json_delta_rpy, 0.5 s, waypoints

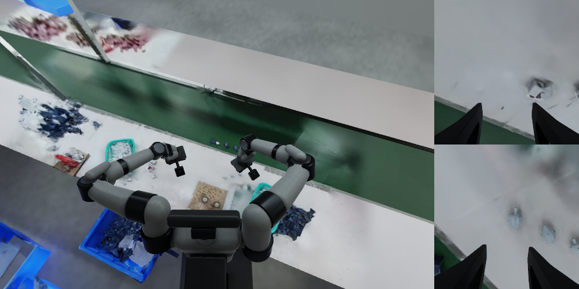R 378 -147 66, 2 -1 -100, -57 82 -2, 35. L 421 190 102, 25 8 -97, -33 94 -1, 42. Camera -136 -44 1198, 50 2 -86, 0 -100 -2

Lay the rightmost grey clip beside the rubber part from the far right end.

{"right": {"position": {"x": -2.8, "y": 6.0, "z": -19.0}, "rotation": {"roll": 0.6, "pitch": 0.6, "yaw": 1.1}, "grip": 0.40}, "left": {"position": {"x": -7.8, "y": 18.4, "z": 1.1}, "rotation": {"roll": 0.0, "pitch": 0.2, "yaw": 0.1}, "grip": 0.48}}
